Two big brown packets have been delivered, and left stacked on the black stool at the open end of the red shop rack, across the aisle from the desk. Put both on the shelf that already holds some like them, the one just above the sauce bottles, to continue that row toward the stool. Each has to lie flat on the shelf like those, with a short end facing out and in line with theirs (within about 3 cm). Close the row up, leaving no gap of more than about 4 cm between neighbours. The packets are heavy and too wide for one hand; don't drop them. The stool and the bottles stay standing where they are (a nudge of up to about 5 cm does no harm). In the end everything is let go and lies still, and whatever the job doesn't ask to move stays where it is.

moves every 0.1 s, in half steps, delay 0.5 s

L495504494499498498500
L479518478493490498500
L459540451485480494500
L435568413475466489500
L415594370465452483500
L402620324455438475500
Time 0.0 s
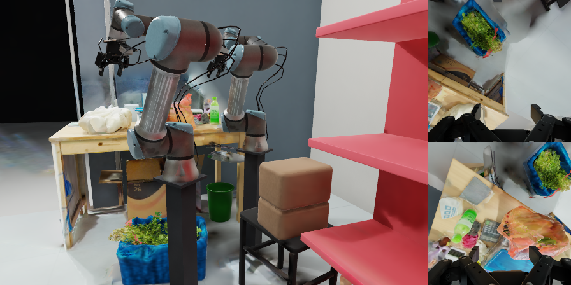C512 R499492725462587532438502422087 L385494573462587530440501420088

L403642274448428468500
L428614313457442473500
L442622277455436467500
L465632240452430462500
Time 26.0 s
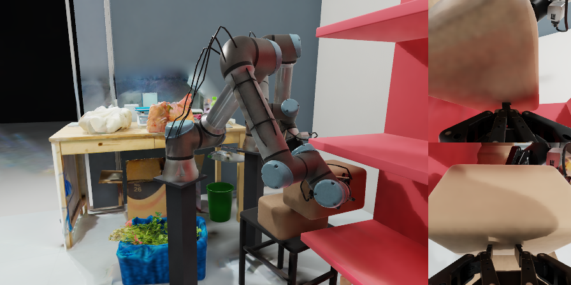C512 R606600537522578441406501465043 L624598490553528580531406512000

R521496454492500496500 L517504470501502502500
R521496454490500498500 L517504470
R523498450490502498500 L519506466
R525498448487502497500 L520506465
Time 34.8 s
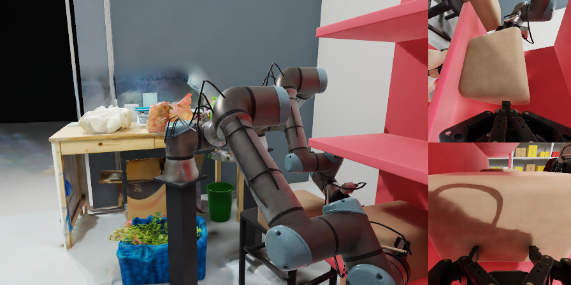C512 R639631469529546416405500468087 L624612410567529568530405510000

R510490468493500498500 L474488469496510498500
R512490464493500498500 L471488472496512498500
R514488460493500498500 L466486471496512498500
R514488457492500496500 L463486471496514498500
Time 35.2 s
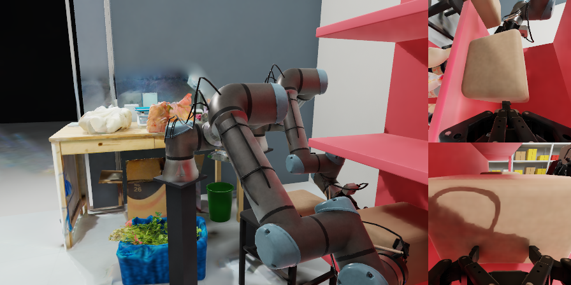C512 R640630466529543415405500468087 L621611406570529565531405510000

R512490464493500498500 L468486477496510498500
R512490464493500498500 L466486478496512498500
R512490461493500498500 L465486480495512497500
R514488457492500496500 L462486480495514497500
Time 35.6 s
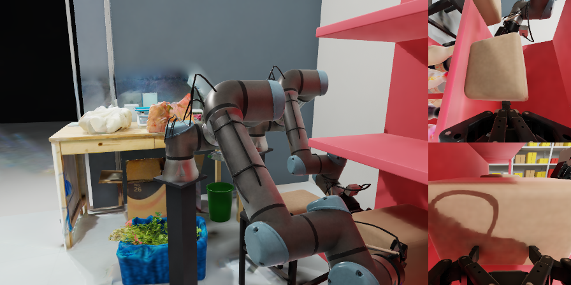C512 R641629462529541414405500468087 L618610403573530562531405510000

R514488454490500498500 L460486476495514497500
R512490461492500496500 L466488481497512497500
R512488461490500498500 L465488483497512497500
R514488460489500496500 L463486484497514497500
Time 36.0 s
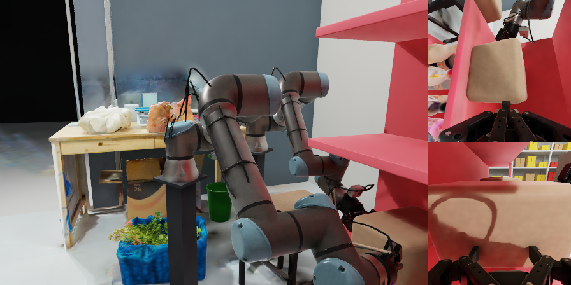C512 R643628458530538413405500468087 L614609400576530558530405510000

R514488457489500496500 L459486485495516497500
R516486453486500496500 L456486485495516497500
R513488463489500496500 L464488488495514497500
R512488461489500496500 L464488488495514497500
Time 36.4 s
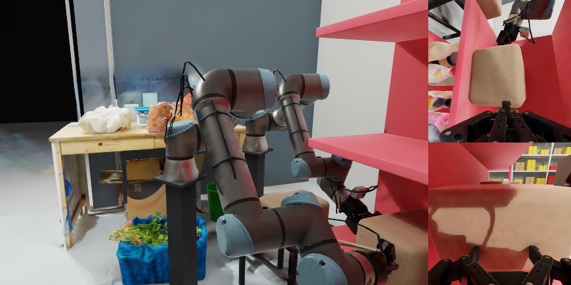C512 R644627453530535411405500468087 L610608398579530553530405510000

R512488461488502495500 L463488490495514497500
R514488460486502496500 L461486488495516497500
R514488457486502496500 L460486489496516498500
R512490461486500496500 L463488490497514497500
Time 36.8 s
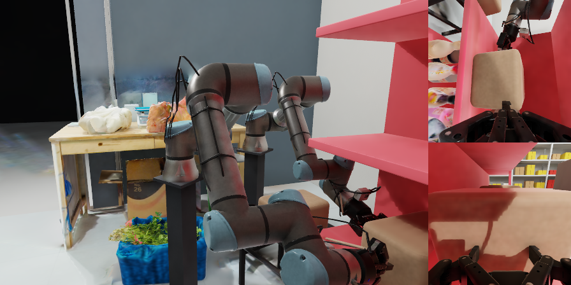C512 R646626448531530410405500467087 L605607396583530547529405509000

R508498475490500498500 L470490492497510497500
R504506489493500498500 L475492492499508498500
R500514500 L482494494
R498518507 L485496494
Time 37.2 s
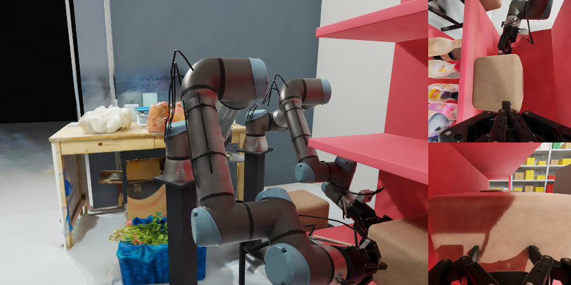C512 R647624444531525408405500468087 L601606395586529542528405510000

R498520510 L488496495
R497522513 L489496496
R496520511 L491496495
R496518511 L492496496
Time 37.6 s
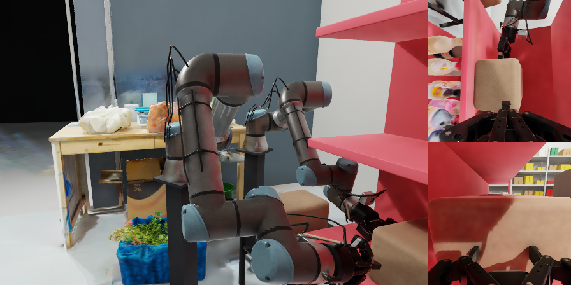C512 R648624441531521407405500468087 L598605394588529538528404509000

R496516511 L492498496
R495516509 L492498496
R496514508 L492498496
R495514507 L493496498
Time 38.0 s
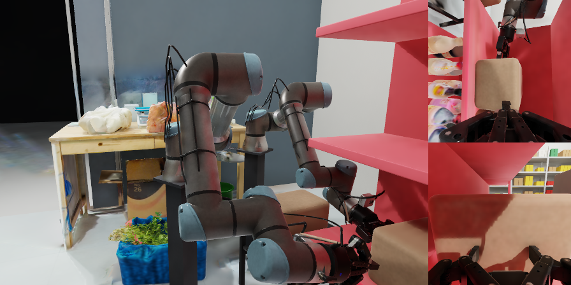C512 R648626442531521407405500468087 L596605394588529537528404509000

R497512505 L495496497
R497512505 L495496497
R497510505 L495496497
R497510505 L495496497
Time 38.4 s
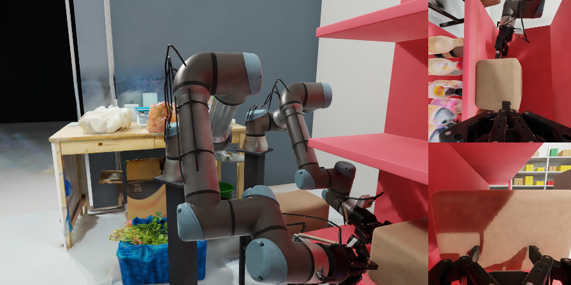C512 R648628444531521407405500468087 L596605393588529537528404508000

R497510505 L495498497
R497510505 L496498498
R497510505 L496498498
R497510505
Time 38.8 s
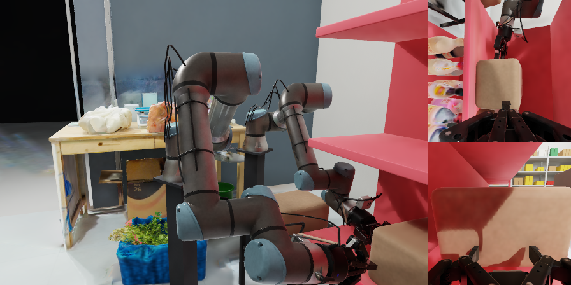C512 R648629444531521407405500468087 L595605393588529537528404508000

R497510505
R497510505 L497502500
R497510505
R497508503
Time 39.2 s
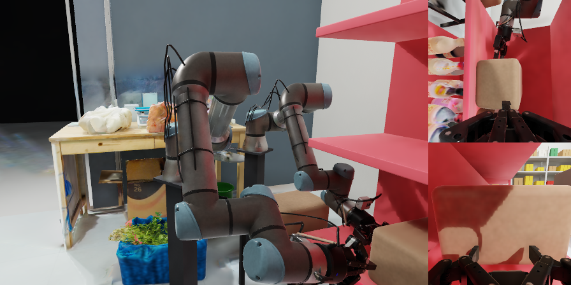C512 R647630445531521407405500468087 L594604393588529537528404509000

R497506503
R498504501
R498504501
R498504501
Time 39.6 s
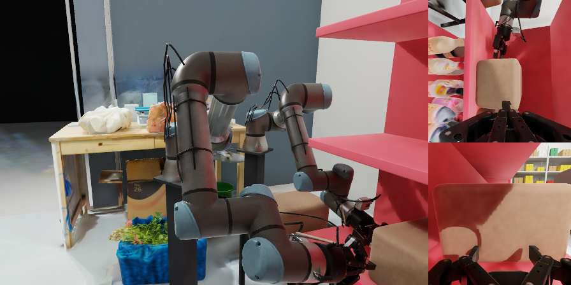C512 R647631445531521407405500468087 L594604393588529537528404509000

hold
hold
hold
hold
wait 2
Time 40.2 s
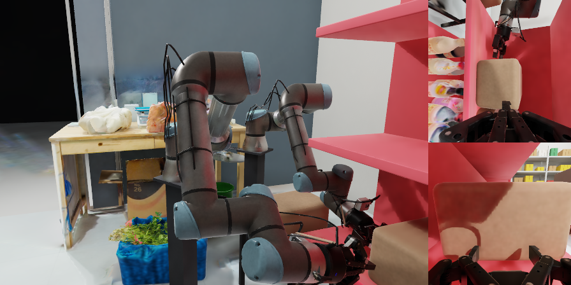C512 R647631446531521407405500468087 L594604393588529537528404509000

R493498501
R471494509504502505500
R437490524510502509500
R398480546517504517500
R359470571525506524500
R326464606531508528500
R299456644538508533500
R341464622530506527500
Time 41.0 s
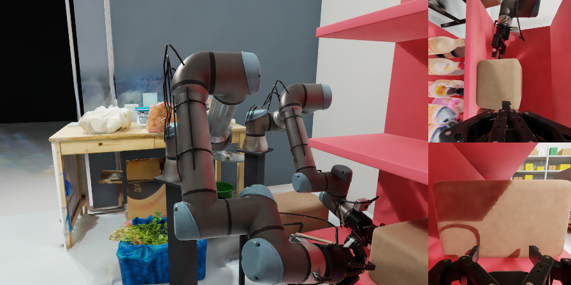C512 R645632447531522407405499468087 L594604393588529537528404509000

R334460657536504527500
R332458695540502526500
R367464663532502520500
R364460705538500520500
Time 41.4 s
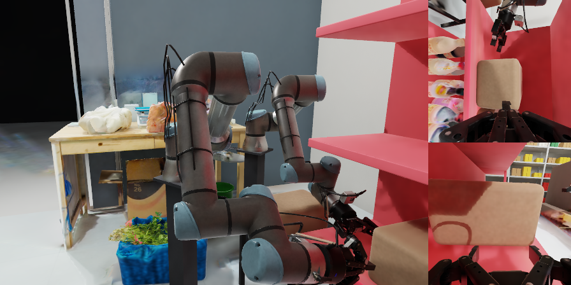C512 R627629456525536410405493471087 L594604393588529537528404509000

R371456745542500519500
R402464704534500513500
R410460745539498512500
R427458775542498509500
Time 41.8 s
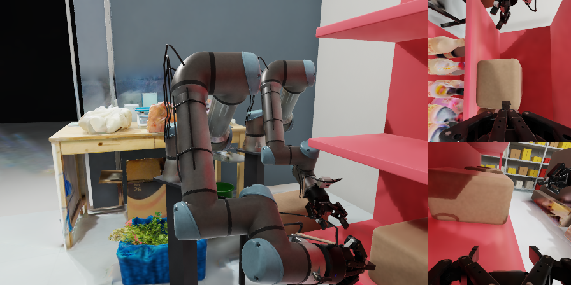C512 R606625476518552416405486471087 L594604393588529537528404509000

R447466724534498506500
R463464752537496503500
R484464768537496501500
R495470715528496500500
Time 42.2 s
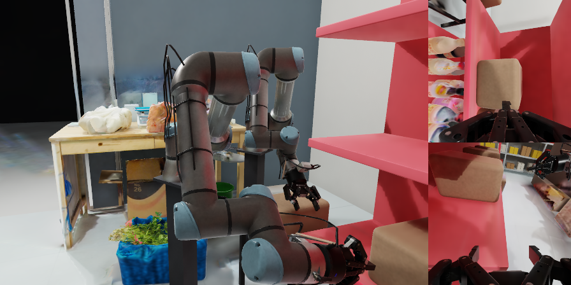C512 R592621501514565426406484469087 L594604393588529537528404509000

R510470728530496498500
R528472727530494496500
R542472728529494494500
R551474715528494493500
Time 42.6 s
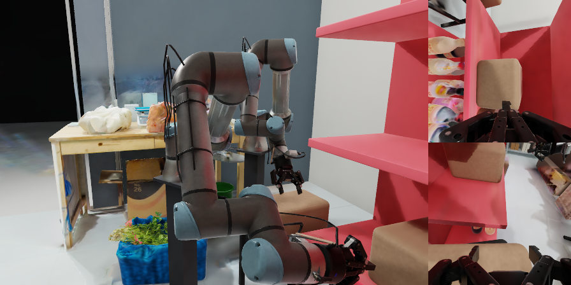C512 R585616532513577437407487465087 L594604393588529537528404509000

R552478681522496492500
R543484633516498494500
R530490587509498495500
R520494549506500498500
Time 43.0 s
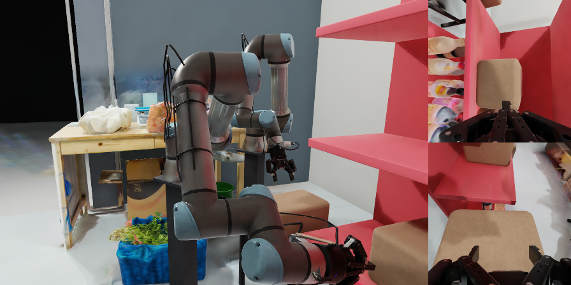C512 R586613560515584448408493462087 L594604393588529537528404509000

R510496525
R505498512
R501498504
hold
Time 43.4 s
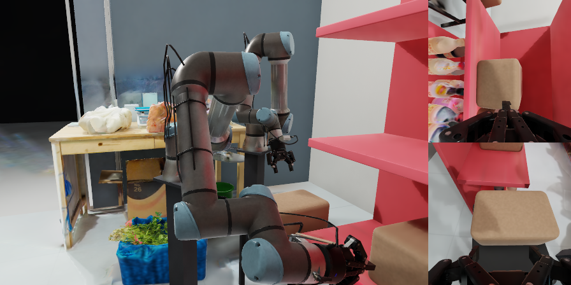C512 R592611581518588456408499461087 L594604393588529537528404509000

hold
L507504515501496502500
L526516559502492506500
L551534627504482515500
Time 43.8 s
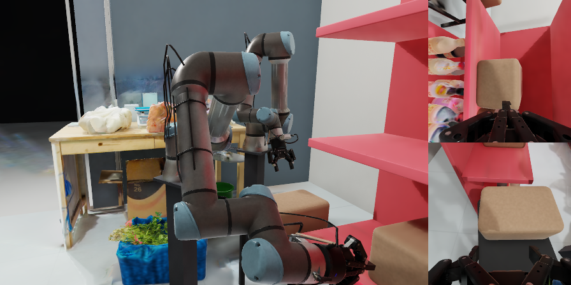C512 R593610584518589457408500461087 L594604393588529537528404509000

L573556707505474525500
L587574782507466533500
L569564739506472529500
L561570785503468534500
L539552712502478527500
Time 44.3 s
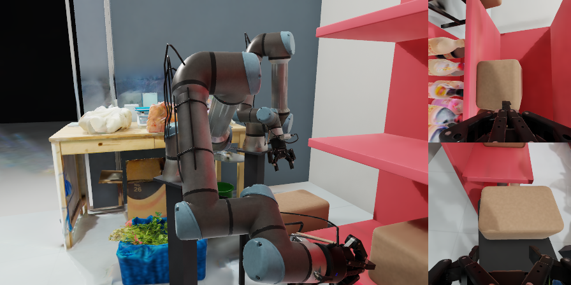C512 R593610584518589457408500461087 L596605396587530539529405509000

L529558762500474531500
L517544699499480524500
L506550750497478531500
L488554783495476535500
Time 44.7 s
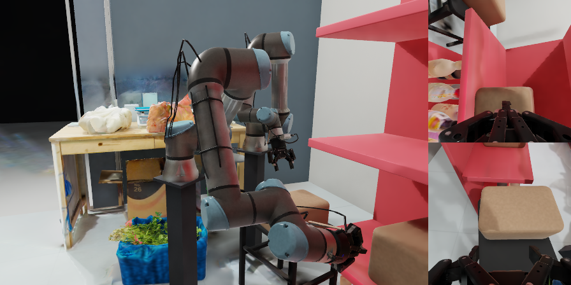C512 R593610584518589457408500461087 L605613426577539550539409511000

L484542734496480529500
L469542747493480532500
L456536737492482530500
L449530720492484528500
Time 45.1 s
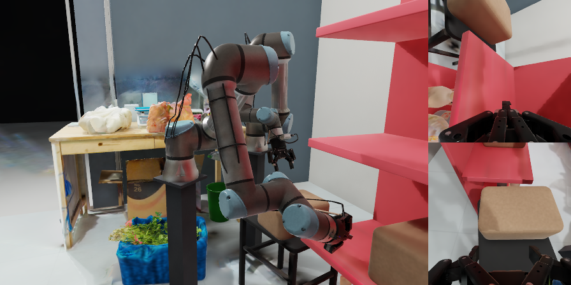C512 R593610584518588457408500461087 L609619454567547557548414515000

L453522677492488522500
L465514620494492515500
L478508570496496508500
L487506537498498504500
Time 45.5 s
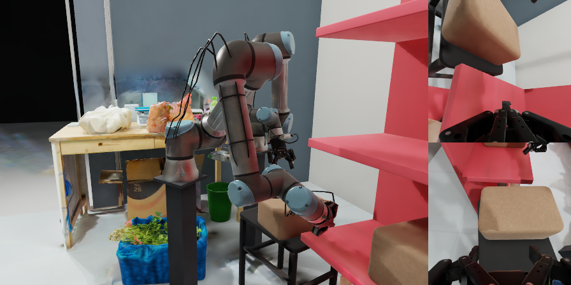C512 R593610584518589457408500461087 L607625484554557562558421522000

L494504518
L496502508
L498502504
hold
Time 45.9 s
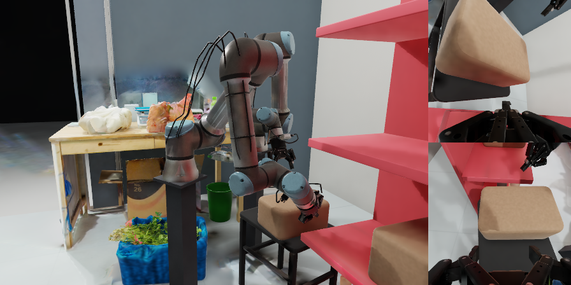C512 R593610584518589457408500461087 L602627504546563562563427527000

hold
hold
hold
R497512497500500500460 L500504503
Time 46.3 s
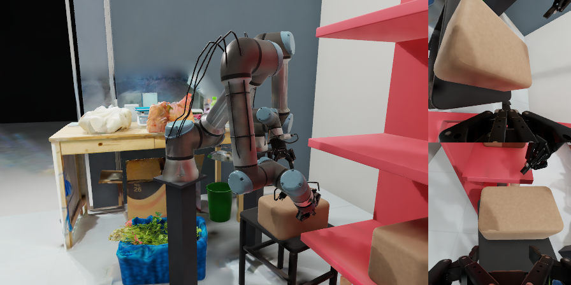C512 R593610584518588457408500461087 L601628506546564562563428527000

R494522492502500499460 L502510506
R492526491502500499460 L504512507
R487532487 L506514510
R484536484500500500466 L506514510
R486534486497500500480 L506514510
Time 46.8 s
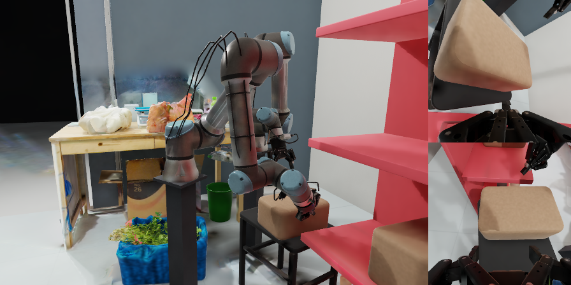C512 R593610584518589457408500461087 L601628507546564562563428527000

R484536484497500500494 L507514512
R484538484497500500495 L507516512
R487536487 L508514509
R487538487497500500500 L508514509
